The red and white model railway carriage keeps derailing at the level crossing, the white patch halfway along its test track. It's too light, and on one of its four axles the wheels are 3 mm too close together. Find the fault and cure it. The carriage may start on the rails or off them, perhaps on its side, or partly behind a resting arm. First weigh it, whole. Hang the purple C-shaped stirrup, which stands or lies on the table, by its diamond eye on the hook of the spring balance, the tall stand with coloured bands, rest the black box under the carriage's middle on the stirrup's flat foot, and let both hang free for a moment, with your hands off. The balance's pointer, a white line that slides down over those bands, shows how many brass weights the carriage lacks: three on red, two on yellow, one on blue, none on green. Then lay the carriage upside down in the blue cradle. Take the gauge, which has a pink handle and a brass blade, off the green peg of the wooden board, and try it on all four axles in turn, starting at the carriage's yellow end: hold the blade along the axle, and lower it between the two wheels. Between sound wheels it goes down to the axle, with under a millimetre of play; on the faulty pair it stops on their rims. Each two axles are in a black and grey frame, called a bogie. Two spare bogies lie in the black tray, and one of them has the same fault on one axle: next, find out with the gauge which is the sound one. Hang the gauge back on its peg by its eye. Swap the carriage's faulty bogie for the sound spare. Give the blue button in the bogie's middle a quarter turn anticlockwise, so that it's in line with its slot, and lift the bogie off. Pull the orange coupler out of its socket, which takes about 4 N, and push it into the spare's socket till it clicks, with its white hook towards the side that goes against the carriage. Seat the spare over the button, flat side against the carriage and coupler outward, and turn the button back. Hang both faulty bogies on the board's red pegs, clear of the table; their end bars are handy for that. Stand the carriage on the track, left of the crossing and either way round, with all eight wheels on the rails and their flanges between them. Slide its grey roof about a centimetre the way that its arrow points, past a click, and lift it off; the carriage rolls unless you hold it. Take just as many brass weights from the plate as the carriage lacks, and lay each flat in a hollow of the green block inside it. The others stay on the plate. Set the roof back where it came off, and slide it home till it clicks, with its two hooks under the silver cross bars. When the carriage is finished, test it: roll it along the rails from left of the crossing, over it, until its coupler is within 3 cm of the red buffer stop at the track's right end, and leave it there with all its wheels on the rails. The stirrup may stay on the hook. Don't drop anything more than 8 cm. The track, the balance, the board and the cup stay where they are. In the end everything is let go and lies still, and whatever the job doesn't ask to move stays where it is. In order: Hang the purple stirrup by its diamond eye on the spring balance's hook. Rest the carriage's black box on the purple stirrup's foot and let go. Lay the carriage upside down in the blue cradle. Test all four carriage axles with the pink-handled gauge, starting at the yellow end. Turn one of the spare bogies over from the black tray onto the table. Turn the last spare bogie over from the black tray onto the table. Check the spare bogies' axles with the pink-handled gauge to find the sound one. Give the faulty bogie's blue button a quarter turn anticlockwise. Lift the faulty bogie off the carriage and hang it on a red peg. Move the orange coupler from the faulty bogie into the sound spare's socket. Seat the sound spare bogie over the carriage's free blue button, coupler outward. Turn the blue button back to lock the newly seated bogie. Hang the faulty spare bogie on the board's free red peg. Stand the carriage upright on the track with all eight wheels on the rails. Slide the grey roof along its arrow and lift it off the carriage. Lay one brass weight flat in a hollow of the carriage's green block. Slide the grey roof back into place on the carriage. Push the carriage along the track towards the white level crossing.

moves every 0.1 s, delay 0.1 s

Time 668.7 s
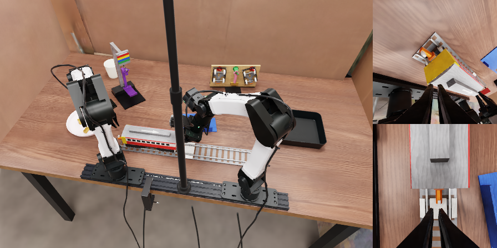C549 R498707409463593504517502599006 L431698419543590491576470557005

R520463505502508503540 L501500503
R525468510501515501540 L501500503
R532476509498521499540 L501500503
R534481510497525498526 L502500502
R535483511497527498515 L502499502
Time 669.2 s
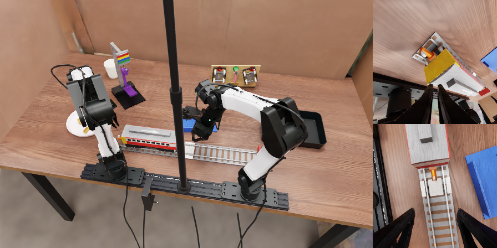C549 R511698410467594506534506594067 L431698419543590491576470558005

R536484511497528497500 L501499502
R536484511498528497500 L501499501
R536484510498528496500
R536484510498528496500
R536484510498528496500
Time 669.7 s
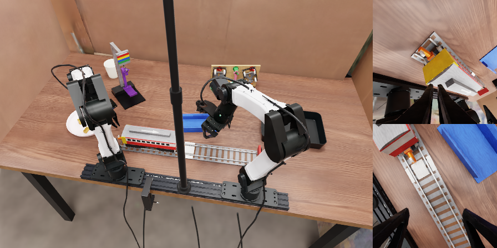C549 R524696412475597508562510578070 L431698420543590491575469558005

R537486510497527495500
R537488509496527495500
R538488509496527495500
R538489509495527495500
R538489508496527494500
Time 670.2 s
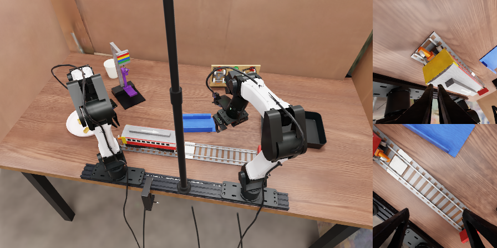C549 R539692415485599506587511548070 L431698420543590491575469558005

R538489508496527494500
R539489507496527494500
R537490507496525494500
R527491505498519495500
R523492504498516495500
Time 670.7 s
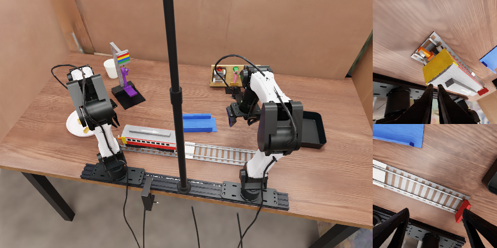C549 R553690418492600502598507517070 L431698420543590491575469558005

R522491503498515496500
R522492504499514496500
R520492503499513496500
R515493502499510497500
R514493502500509497500
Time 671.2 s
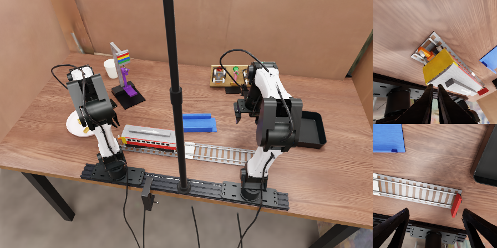C549 R559689419496600500600504502070 L431698420543590491575469558005

R514493502500508497500
R514493502499508497500
R514493502499508497500
R513494501500507497500
R510494501500506497500
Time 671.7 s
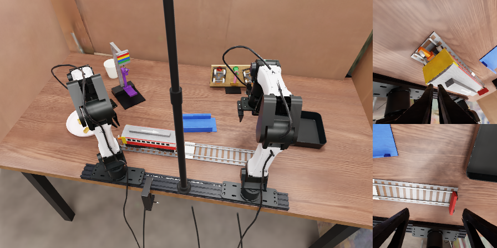C549 R562688420497600499600502494070 L431698420543590491575469558005

R508494500501504498500
R507495500501503498500
R506495500
R506495499
R506495499
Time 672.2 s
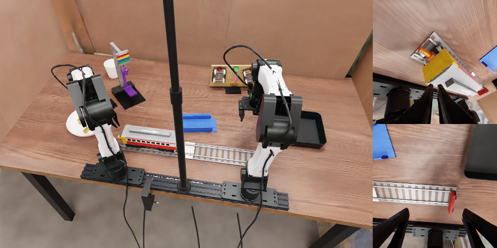C549 R563688420498600499600502492070 L431698420543590491575469558005

R505495500
R503496501
R501498500
hold
hold
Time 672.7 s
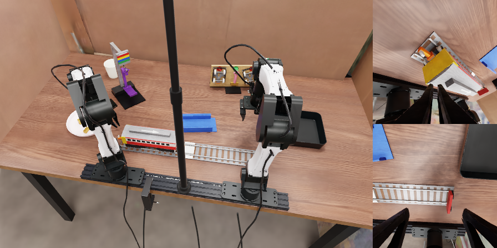C549 R564687420500600499600500491070 L431698420543590491575469558005

hold
L500509501
L500518501
L501526497
L503530493497500498500
L506526492497500498500
L509520491497500498500
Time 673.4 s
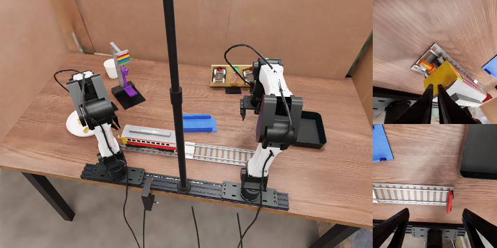C549 R564687420500600500600500491070 L430706422541591496576468556005

L512512492497500498500
L514507492497499498500
L520504492497499498500
L525502491498499498500
L532502490498498498500
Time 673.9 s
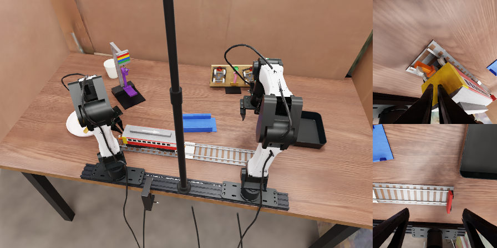C549 R564687420500600500600500491070 L435708421541591494578468555005

L535503489497497498500
L536503489496496497500
L536503488495495497500
L535503488495494497500
L535502488495494498500
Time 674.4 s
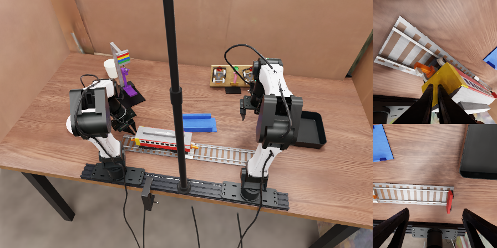C549 R564687420500600500600500491070 L451708419542591495579467551005

L535503488495494498500
L534503487494493498500
L532504487494493500500
L529505487494493501500
L531502492495493501500
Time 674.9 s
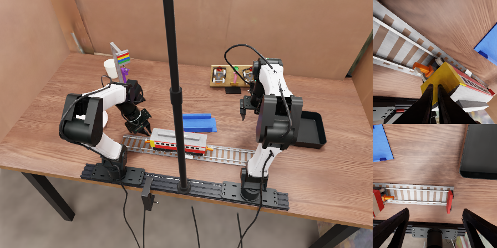C549 R564687420500600500600500491070 L466707417544590496579464551005

L532500496496493501500
L531501495496493502500
L531501495496493502500
L531501496496493502500
L531500498497493502500
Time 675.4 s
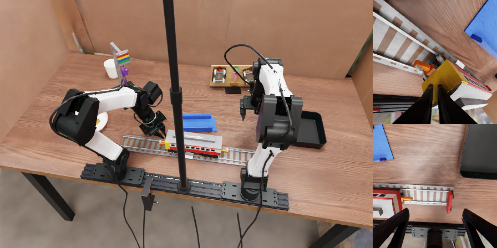C549 R564687420500600500600500491070 L481707413545589494578464552005

L531501498498493502500
L531501498498494502500
L531501498498494503500
L528501500498494503500
L520501502499495503500
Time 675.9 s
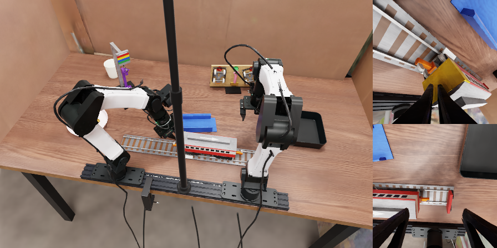C549 R564687420500600500600500491070 L495707410546589492577465554005

L516502503500495502500
L515502503501496502500
L515502503500497502500
L512502502500497502500
L510503502500497502500
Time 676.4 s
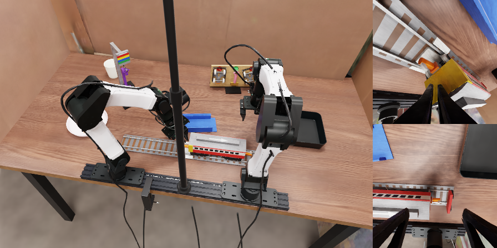C549 R564687420500600500600500491070 L501707409545589492576466556005

L508503501500498502500
L508504502500498503500
L509504501
L509503502
L506502503
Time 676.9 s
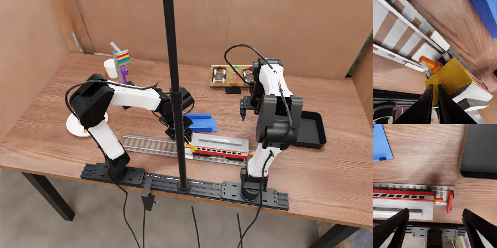C549 R564687420500600500600500491070 L504708407544589491576468557005

L503502505
L502502506
L502502505
L502502505
L502501504
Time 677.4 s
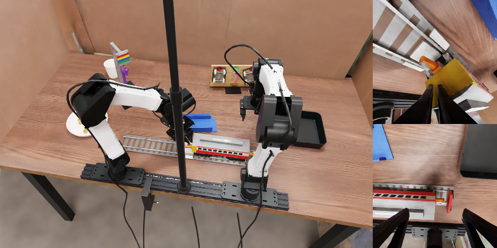C549 R564687420500600500600500491070 L505709407544590492575468557005

L501500503
hold
hold
hold
hold
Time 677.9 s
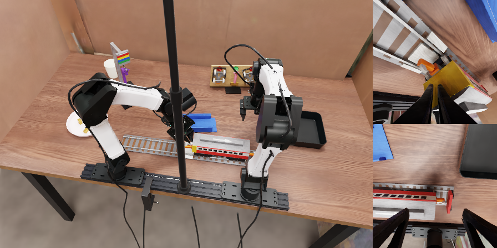C549 R564687420500600500600500491070 L505709408543590493575468558005

L493493502499501499500
L486486504499500498500
L480478504
L479471505501501496500
L481466505501502496540
L481464504501503497540
